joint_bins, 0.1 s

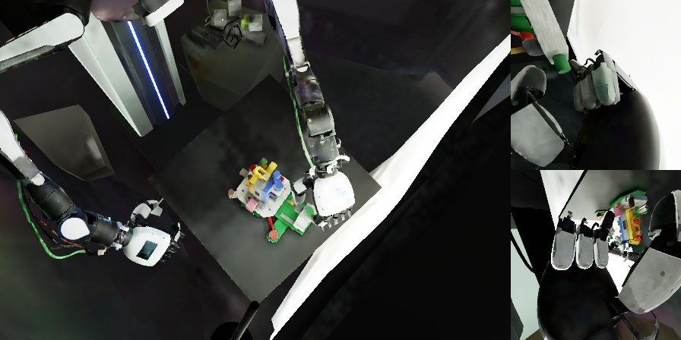R joints -47 -37 73 -56 31 42, 396 -297 126, -19 88 -44, -96 -7 28, 55, tips 35 114 71, 39 35 78, 22 74 5, 36 74 -9, 47 74 -25. L joints 7 -102 119 4 16 42, 633 -30 142, -16 -75 -64, 99 -14 -8, 37, tips 43 -104 76, 42 -39 78, 28 -73 16, 41 -70 3, 56 -67 -11. Camera 691 -271 1244, -19 19 -96, 70 71 0

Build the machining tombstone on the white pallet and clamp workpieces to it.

128 128 128 128 128 128 163 128 128 128 128 128 128 128 128 128 128 128 128 128 128 128 128 128 128 127 128 129 116 128 128 128 128 128 128 128 128 128 128 128 128 128 128 128
